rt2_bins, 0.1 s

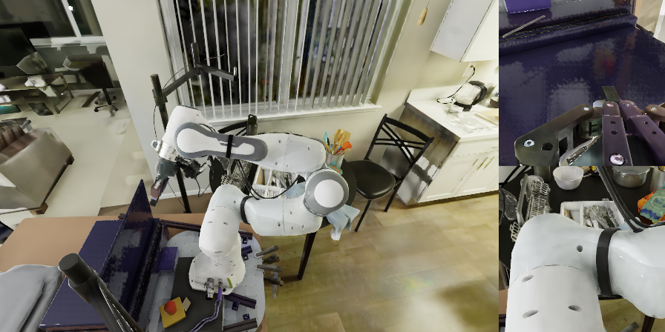R 85 240 571, -42 42 -80, -89 -2 46, 0. Camera -489 -61 1211, 76 -4 -65, -5 -100 0

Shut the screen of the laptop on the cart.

0 128 128 128 128 128 128 255
